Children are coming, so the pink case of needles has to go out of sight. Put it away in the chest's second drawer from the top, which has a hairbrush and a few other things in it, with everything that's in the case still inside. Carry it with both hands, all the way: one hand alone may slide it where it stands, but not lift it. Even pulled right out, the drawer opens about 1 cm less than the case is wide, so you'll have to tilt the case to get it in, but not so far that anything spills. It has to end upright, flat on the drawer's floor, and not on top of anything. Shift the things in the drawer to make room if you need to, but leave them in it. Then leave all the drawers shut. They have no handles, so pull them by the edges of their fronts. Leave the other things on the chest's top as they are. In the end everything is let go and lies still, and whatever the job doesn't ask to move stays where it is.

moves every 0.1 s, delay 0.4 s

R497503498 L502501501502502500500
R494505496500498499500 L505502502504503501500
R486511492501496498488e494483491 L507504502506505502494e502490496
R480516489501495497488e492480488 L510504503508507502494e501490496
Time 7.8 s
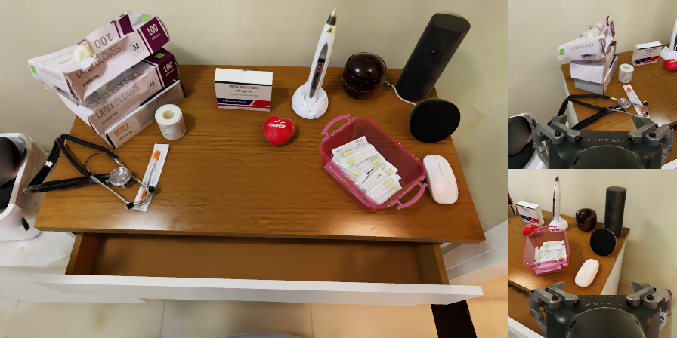C561 R626616299465559573591502541102e628578157 L399611299532557576592500461102e403581157

R475523484500495497480 L512507502508508502490
R473522484501494496486 L511508503509509502493
R472522484501493496481 L512506504510509502491
R472521485501493497487 L512506504510508502494
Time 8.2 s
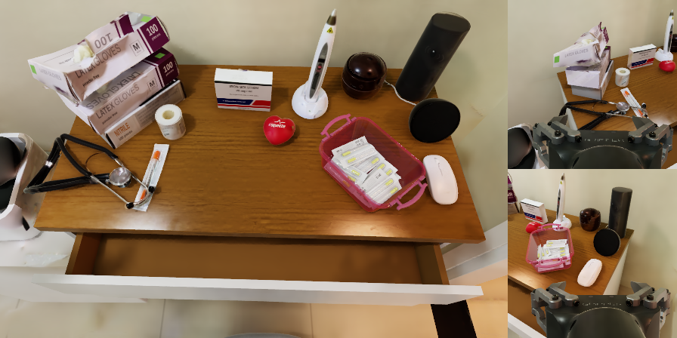C561 R623618297464559573589499545096e626576156 L401611300536552578589506455099e404581156

R472522485502494497481 L513506504510508503491
R472522484502494497487 L512506504509508503494
R471521484501494497481 L512505504509508502491
R472521485501494497487 L512505505509508502493
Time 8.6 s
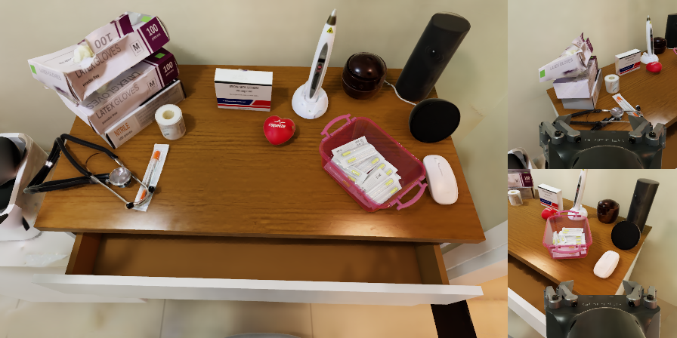C561 R613627291462560570585493552074e621573151 L407613301544542579582516446089e404583156

R471521485501493497481 L512506504509508503490
R472521484501493497487 L512506504508507503493
R472521485502494497481e486504492 L512506505508507503491
R472521485502494497487e485506492 L513505505508507503494
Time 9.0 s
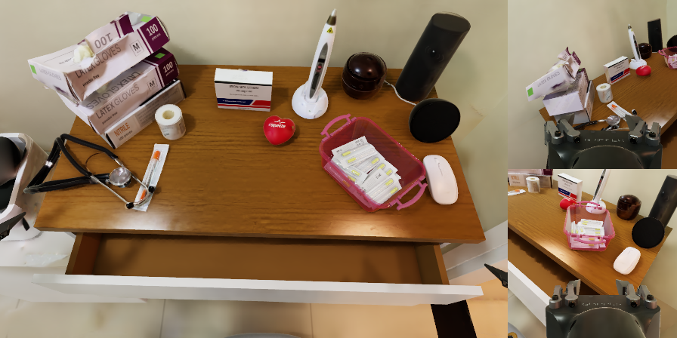C561 R602635286459560568579486559053e616571148 L412615303552533579574528439080e404587158

R471519486502494497481 L513505505508507503491
R472519486502494497487 L513505504508507503493
R471520485501494497483 L512505505507507503490
R472520485501494497489 L512505505506506503493
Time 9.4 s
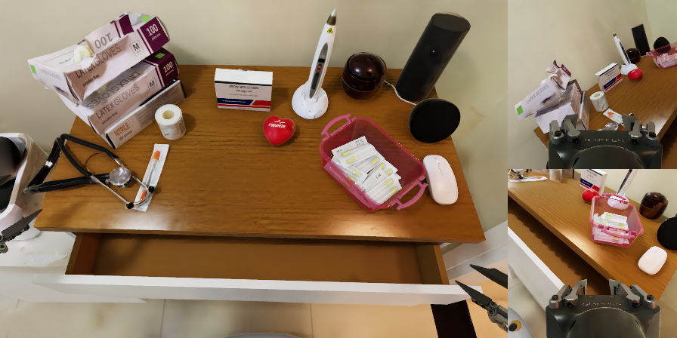C561 R592645280456562565572480567032e613570145 L418617304559526576566539436069e403592161

R472521487502494498491e493507497 L513505505506506503491
R473523489501494498500e495511499 L513505504506505503494
R475525494501495497495 L512504505506505503491
R476526496502495497500 L513504505506505503493e503518510
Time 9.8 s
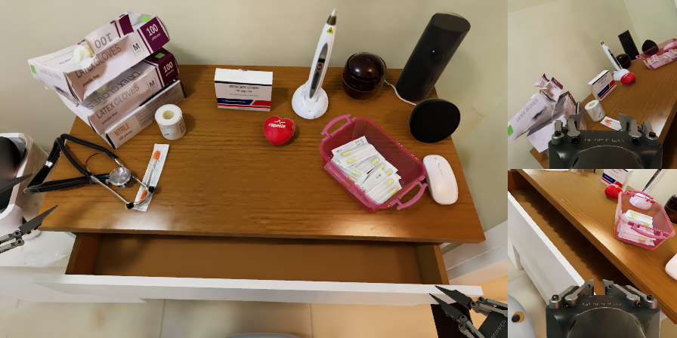C561 R582653274454563563564474572011e609571144 L423619306565521573557549434059e401595165

R476527497502494498500 L513504506505505503491e504521510
R476528497501494498500 L513503505505504502494
R476529497501494497500 L512503505504504503491
R476529497501495497500 L513504505503503503494
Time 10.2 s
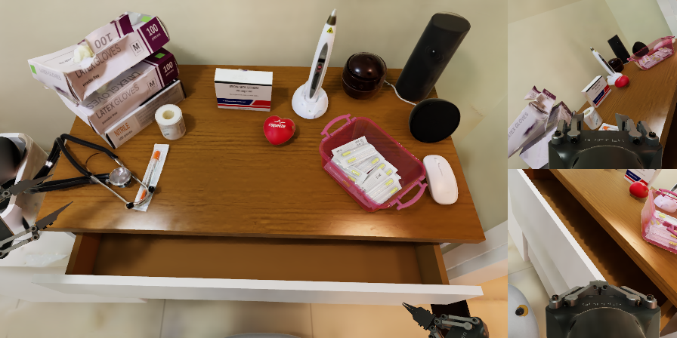C561 R572663271453564561556469577000e608575144 L429621307570518569550557435050e400599168

R479527500501495498500 L513503505503503503492e506518509
R481525502501496498500 L515502504503504503495e509521509
R487521508 L515502505503503503493
R489517512500499500500 L515502505503503503495
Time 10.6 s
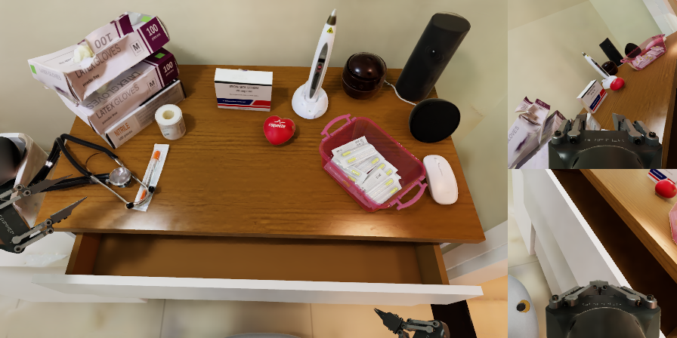C561 R562674269451565558548464580000e611583147 L434623309573517566543563436040e401605172

R493513517 L516502504502503502494
R495511519 L515502505501503503500
R497508523 L515501505501502503495e505513508
R498505525 L515501505501502503500e507515508
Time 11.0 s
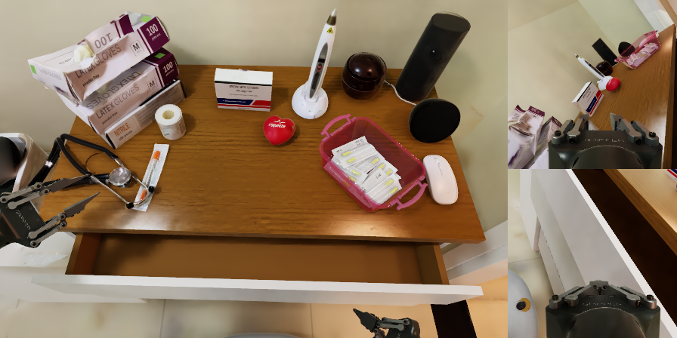C561 R556683271450566557543462582000e612592150 L439624311575518563537568437032e403611175

R500501531 L516501504500502502500
R502497535 L515501504500502503500
R502497535 L515502505500502503500
R502498534 L516501505499502503500
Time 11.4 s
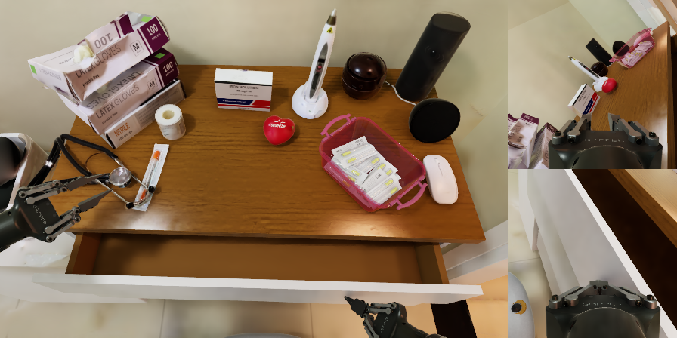C561 R554688278449566555542463583000e613602156 L444626313576520561532570437027e404614177

R501498533 L515501504499502504495
R501498529 L513500504500502503495e501506507
R502498522 L511499503501501502500e502507506
R502498518 L509500503501501502500
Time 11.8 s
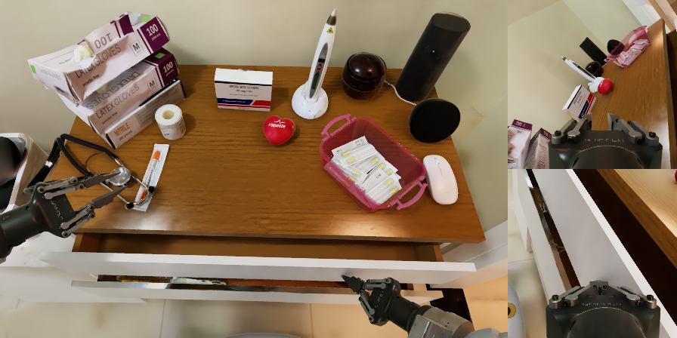C561 R554688290449566555542463583000e614612164 L450627314577524559528571435026e404616180

R501498515 L508500502500501502500
R501498514 L507500502500501502500
R501499512 L507499502501501502500
R501499510 L506499502
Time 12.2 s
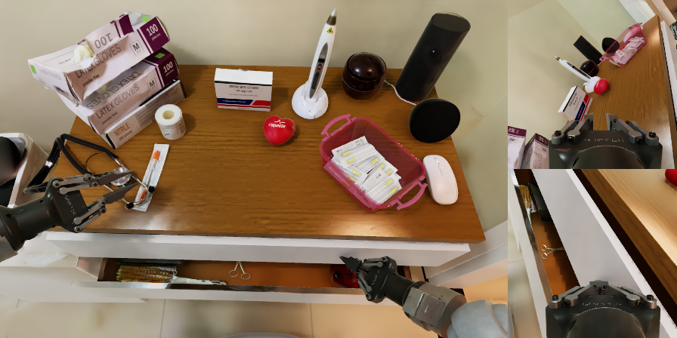C561 R554688299449566556542463583000e615619172 L454627316577527558523572435021e404617182

R502497510e505502507 L504499501
R504496512e505502507 L504500501500501502500
R504495513 L505500502
R505494515503501500500 L506499502501502502500
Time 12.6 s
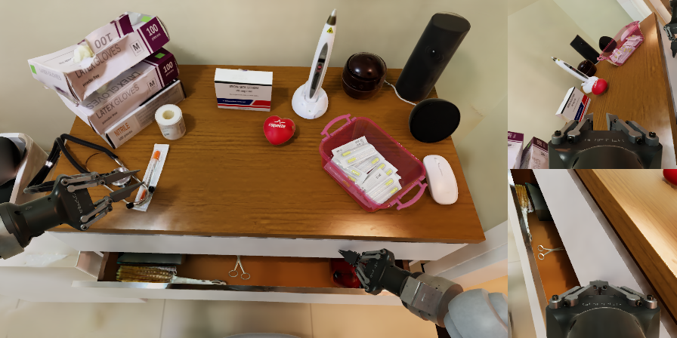C561 R554688302449566555542464583000e615622175 L457628316577529557521573435021e403617183

R505494516503501499500 L506500502
R506493516504502499500 L504499501
R506492516504502499500 L502499500
R507491516504502499500
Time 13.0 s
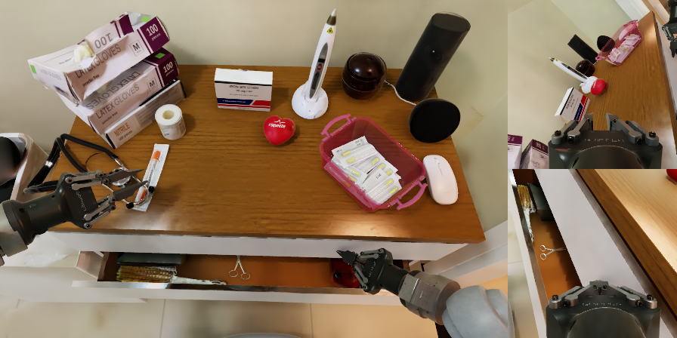C561 R553689302448567553541465584000e616622177 L458628317577531556519574435021e402617184

R507491516504502499500
R507491516504503499500
R507491516505503499500
R507491516505502499500
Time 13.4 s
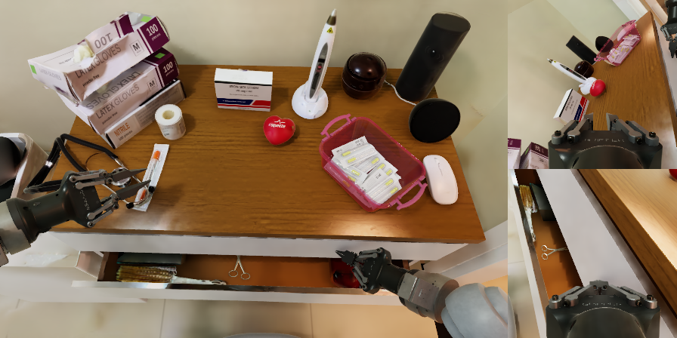C561 R553690302448568552541466585000e616622177 L459628317577531556517574435021e402618185

R507491516505502499500
R507491516504503500500
R507491516504503500500
R506492513504502499500 L503501502501501502500
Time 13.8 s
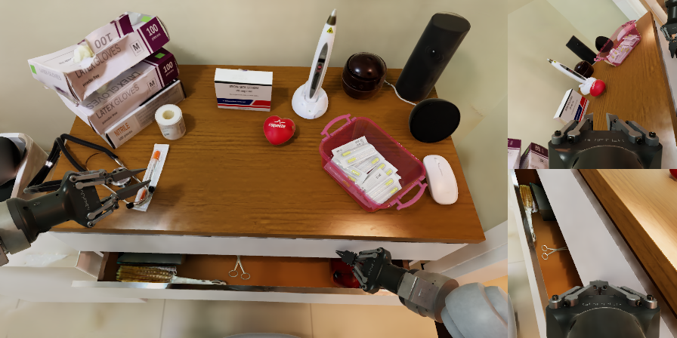C561 R552690302448568552541466585000e617622178 L459628317577531556517574435021e402618185

R506493509505500498500 L506501505501502504500
R504495501505497496500 L512501506502504506500
R501497492504495494500 L516502506503505507500
R496502486503492493500 L520502506505506509500
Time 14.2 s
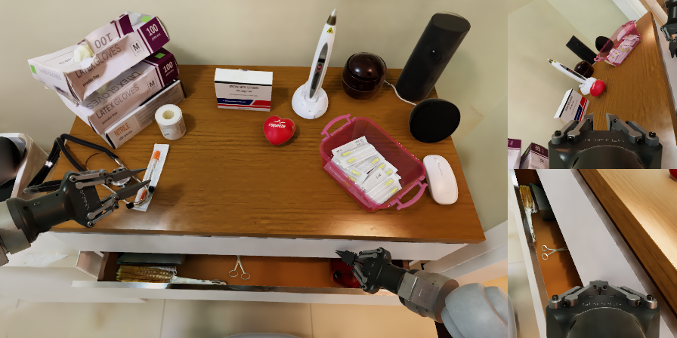C561 R552690302448567552541466585000e617622177 L459628317577531556517574435021e402618186

R491507481502490492500 L521502506506507511500
R490511486502488491500 L522500507508509512500
R487512490501486490500 L521500507508509512500
R490510495501488492500 L517500505507508510500
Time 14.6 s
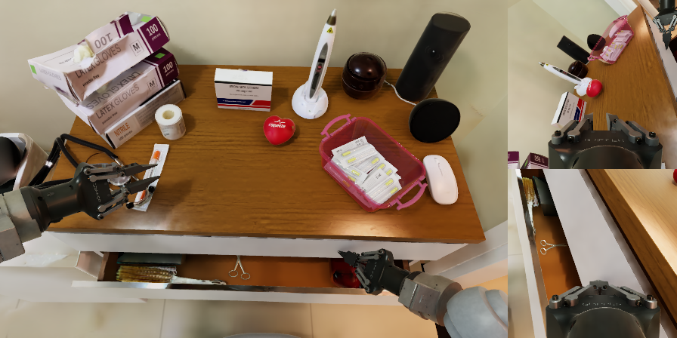C561 R553689301449568553534459585000e619620177 L464629320576537553506578437021e399617191

R493508498501491494500 L513500503506507508500
R495509497501492494500 L511501503506506507500
R495508498501492494500 L511500503506506507500
R494508497501492495500 L511500503506506507500
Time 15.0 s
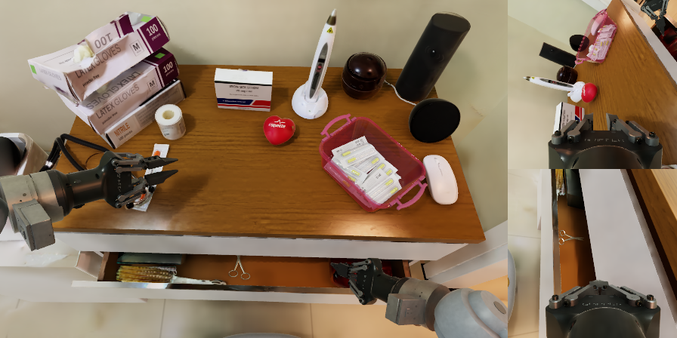C561 R549693296450574546513454588000e623619181 L472629323575544549486583446021e395617200

R495507498501492495500 L511500504506506507500
R495508497500492494500 L512501503505506507500e492493515
R495508498501493494500 L511500503505506507500e491491515
R495507498501493495500 L510501503506506507500
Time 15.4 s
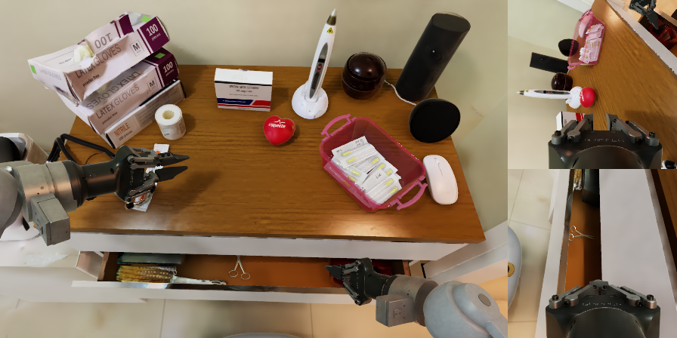C561 R547696295452577542499452588000e626620186 L476630324574548547473585456021e392616206

R495508497500492495500 L511501503506506507500
R495508498501492494500 L511501502505506507500
R495508498501493494500 L511500502506506507500e492491516
R494508497501493494500 L510501503506506507500e492490516
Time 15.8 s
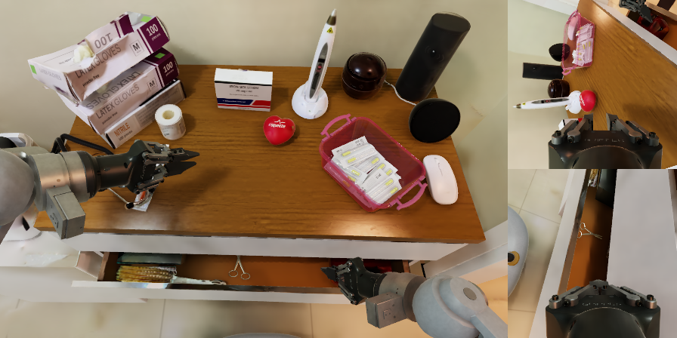C561 R545699294453580538486452586000e627621191 L480630326573552545461585465021e390614212

R494507498501492495500 L511502503505506507500
R493507497500492495500 L511501503505506507500
R495508498501493494500 L510501502505506508500
R494508498501493495500 L510501503506506508500e496492517
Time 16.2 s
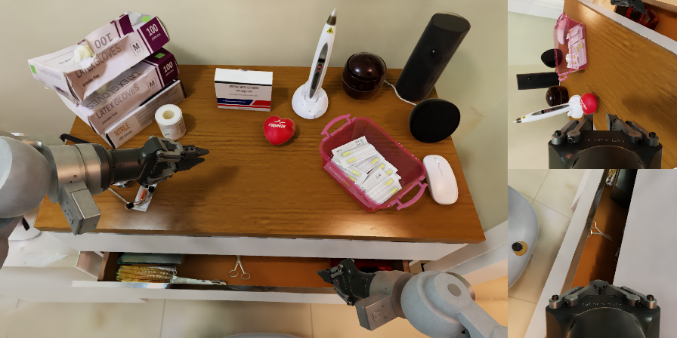C561 R543702293457584534473452584000e627623195 L485630328571555544450583476021e388613218

R494509497500492495500 L511501503506506507500e495491517
R495508499501492495500 L510502503505506507500
R495508499501493495500 L511501503505506507500
R497510498501493495500 L511501503506506507500
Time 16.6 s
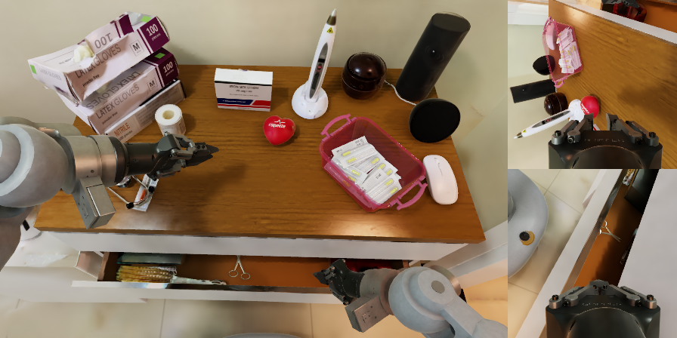C561 R541705292460587530460454579000e627625200 L489630329568559543440579487021e388612225

R497510499501493495500 L511501503506506507500e499494517
R498511498500493494500 L511501502505506507500e497490519
R498510499500493495500 L510501503505506507500
R498514498501490493500 L514502505507508510500
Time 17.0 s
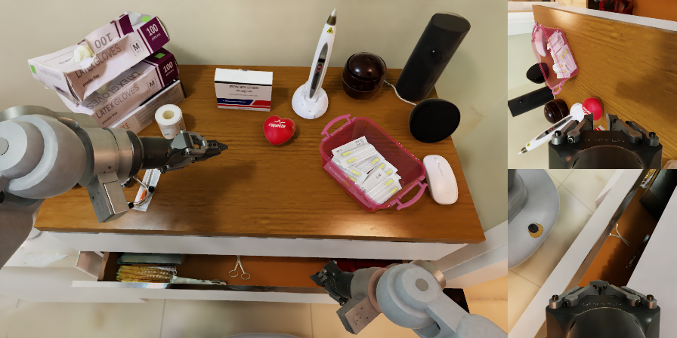C561 R540708291464589527449456574000e626627204 L492631331565562543431573499021e387610232

R500518497502488491500 L519502507509510511500
R498515491500490494500 L521501508508511510500e507495532
R499511487499493495500 L519503509506510509500e504488532
R500509478497496497500 L517503511506510509500
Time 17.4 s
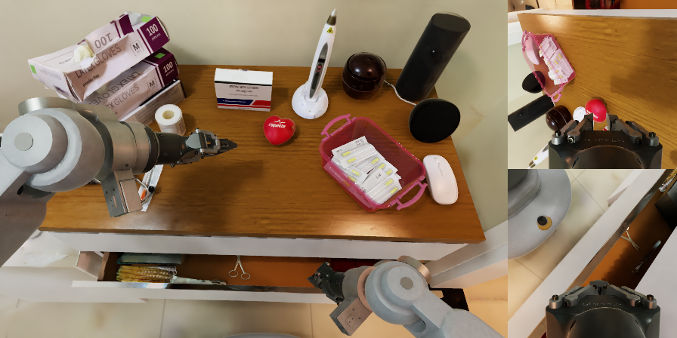C561 R540713291469592525437461567000e625629208 L497631332562566543424564511021e388609239

R499508470494497499500 L519504509505510507500
R500507465493498499500 L518503510503509505500e509492527
R500507465494498499500 L518503511502509504500e506486527
R500506466495498499500 L516504513501509504500
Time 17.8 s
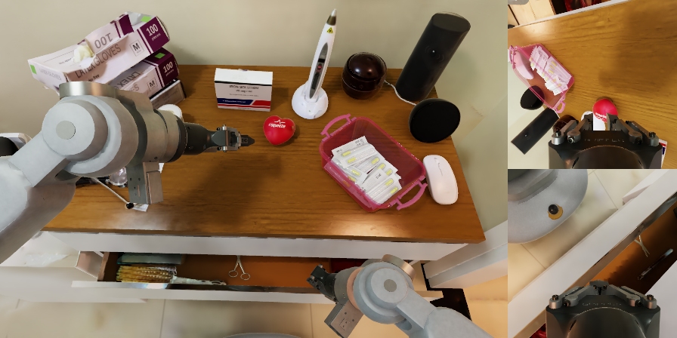C561 R540716290473593524427464558000e624631211 L505631335559569542419551530021e392608251

R500505467495498500500 L518505511499508502500
R500504470495498500500 L516504512498508501500
R501504473495499499500 L516505512497508500500e500463528
R500503479496499499500 L514506514497507500500
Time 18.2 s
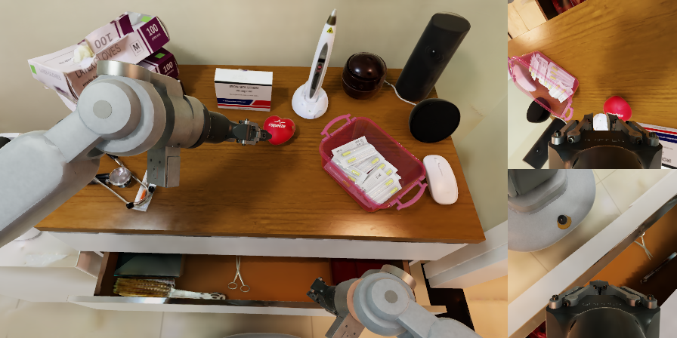C561 R539717282473595519426467558000e625629208 L513632339560571537421544543021e395605262

R500502482497499500500 L513506515497507500500
R500504482497499500500 L516505513496508499500e509463527
R500505484497499500500 L514505515496507499500
R500506484496499499500 L513506516496506500500
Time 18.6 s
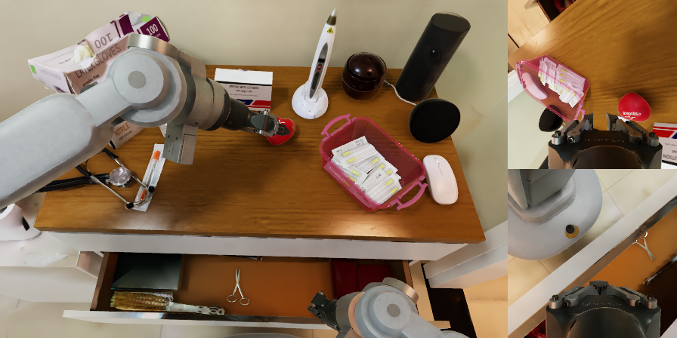C561 R539717274474595516425470559000e626627206 L521632342564572527428545552021e397593273

R500506484496499499500 L514506514496507500500e519464525
R500506484496499499500 L515504514496507499500e522463525
R500506484496499499500 L512505516497506500500
R500506484496499499500 L506505512498503501500
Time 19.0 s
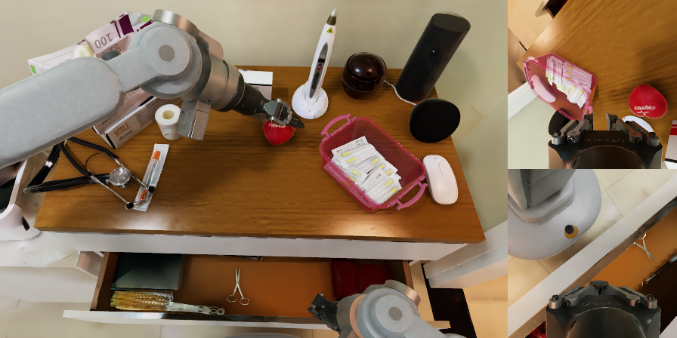C561 R539716274473595516425469559000e627627205 L528633346569571515435550558021e401580283

R500506484496499500500 L505504510498503500500e515483511
R500506484496499500500 L507503507498504499500e516482512
R500506484496499500500 L507503510499503500500
R500506485497498499500 L505503508499502500500
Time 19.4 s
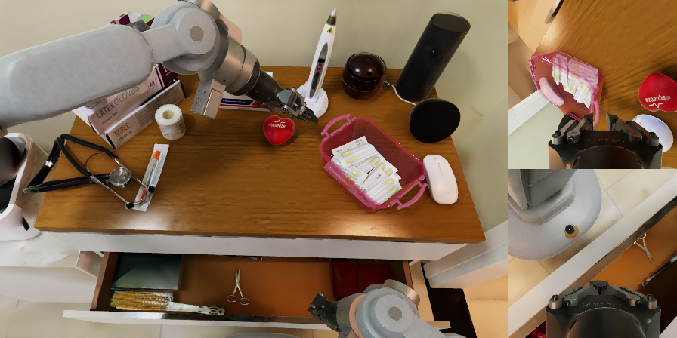C561 R539716274473595516425469559000e627627205 L535634350571570505442554561021e409568292

R500506485497498499500 L503502505e511485507
R500506484496499499500 L502503504499502501500e512481506
R500506484496499500500 L502502505
R500506485496499500500 L502502505499501500500
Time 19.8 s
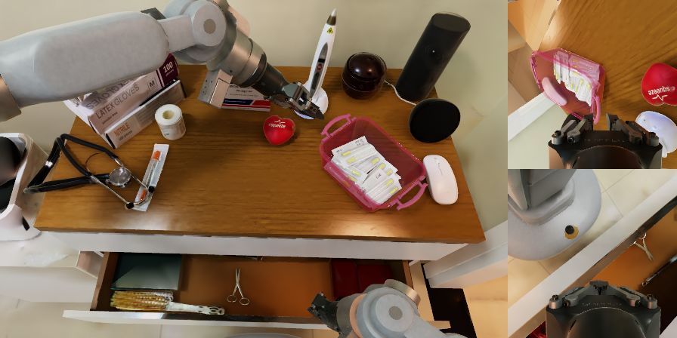C561 R539716274473595516425469559000e627627205 L538634352572569499447556563021e415563296

R500506485496499499500 L502503503498502500500e512486505
R500506485497499499500 L503504503e516481507
R501506485497499499500 L502502505
R500506485496499500500 L500501504
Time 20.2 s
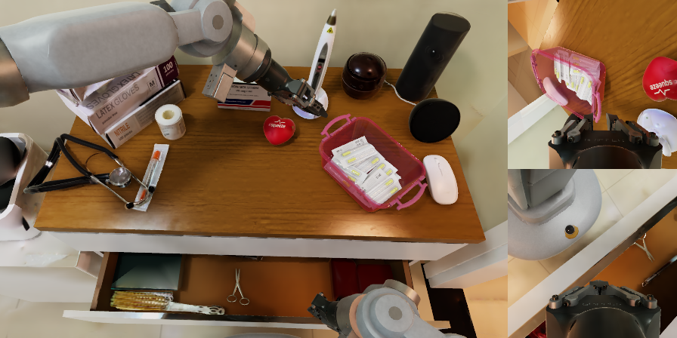C561 R539716274473595516425469559000e627627205 L540634353572569497448557564021e419558298

R500506485496499500500 L500502502e504496501
R500506485497499499500 L500501501e504496501
R501507485497499499500
R501507485496499499500
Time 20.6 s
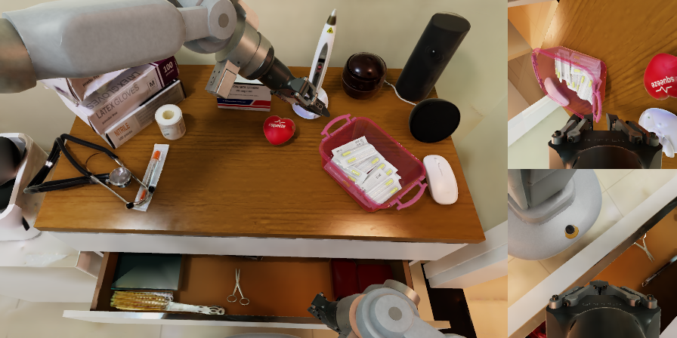C561 R539716274473595516425469559000e627627205 L541635354572569494449558564021e423554300

R500507485496499500500
R501507485496499500500
R501506485496499499500
R501507485497499499500
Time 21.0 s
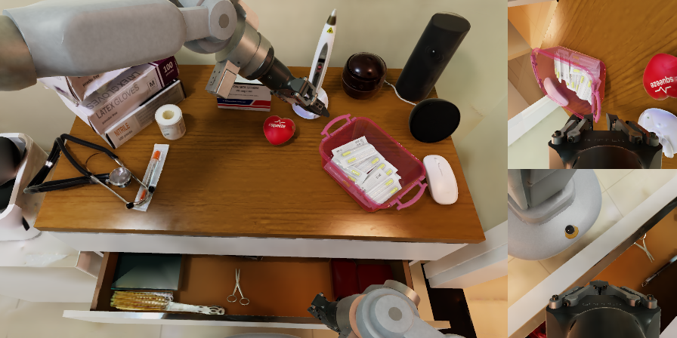C561 R539716274473595516425469559000e627627205 L541635354572569494449558564021e423553300

R501507485497499499500
R501507485497499499500
R501506485496499499500
R501506485496499499500
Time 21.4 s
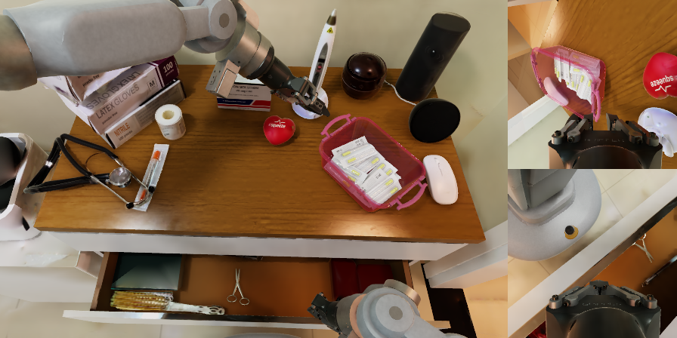C561 R539716274473595516425469559000e627627205 L541635354572569494449558564021e423553300

R501507485496499499500 L504504499
R501507485496499499500 L508508499
R501506485496499499500 L507508498
R501507485496499499500 L505507499e513487504
R501507485497499499500 L505506501e516482504
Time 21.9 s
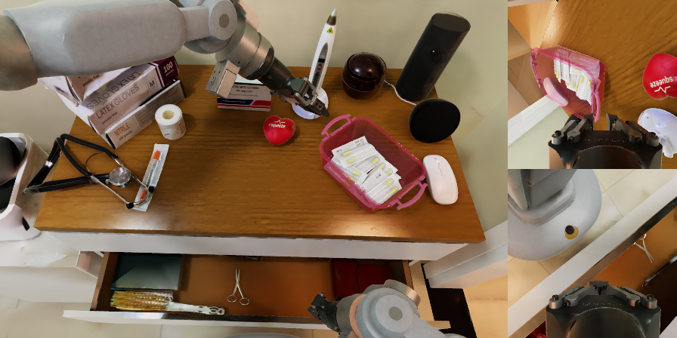C561 R539716274473595516425469559000e627627205 L541635354572569494449558564021e424553300

R501507485497499499500 L504506500
R501507485496499499500 L503505501
R501507485496499500500 L503504500
R501507485496499499500 L504505500e512490503
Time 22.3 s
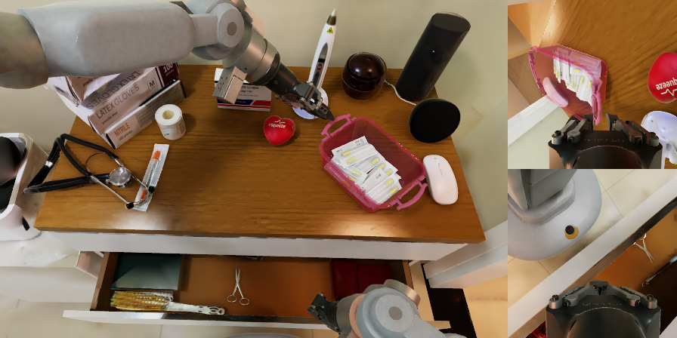C561 R539716274473595516425469559000e627627205 L544638354572569494449559563021e427552301

R501507485497499499500 L504505500e514487503
R501507485497499499500 L502504500
R501507485496499499500 L501502501
R501506485496499499500 L501501500500501499479
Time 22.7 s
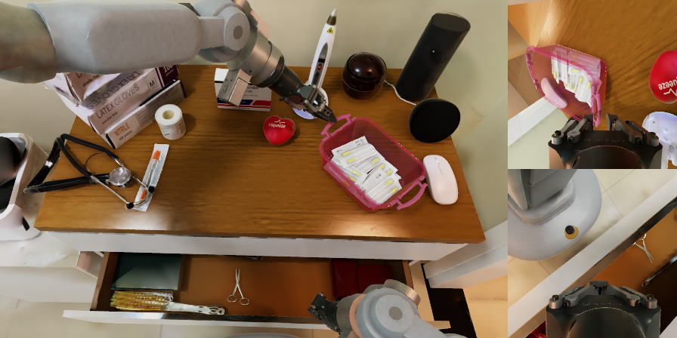C561 R539716274473595516425469559000e627627205 L546640354572569494449558563021e430549302

R501506485496499499500 L501501500500501499479e504497501
R500507485496499499500 L500502501500500500488e504496500
R500507485496499499500 L499501500500500501495
R501507485497499500500 L499501500500500501495
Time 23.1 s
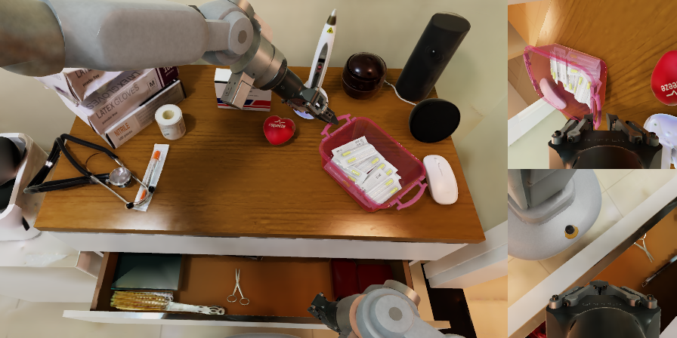C561 R539716274473595516425469559000e627627205 L547641354572569494449558564017e433546303

R501507485497499500500 L499501499500500500495
R501507485496499499500
R501507485496499499500
R501507485496499499500
